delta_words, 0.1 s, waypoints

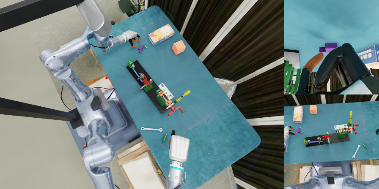R 152 756 -46, -43 82 38, 20 -33 92, 14, tips -34 96 110, -57 110 137, -43 77 79, -57 76 66, -73 78 56. L -40 1012 664, 62 69 -36, 52 -2 86, 37, tips 14 91 123, 35 129 142, 30 83 80, 44 81 69, 59 84 56. Camera 1051, 0 97 24, 100 0 0

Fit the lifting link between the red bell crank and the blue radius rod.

R right 2 up 2 near 6 tipaway 0 open 6t500500499i500500500 L right 2 down 7 near 3 tipnear 1 cw 1 open 6t500501499i500499500
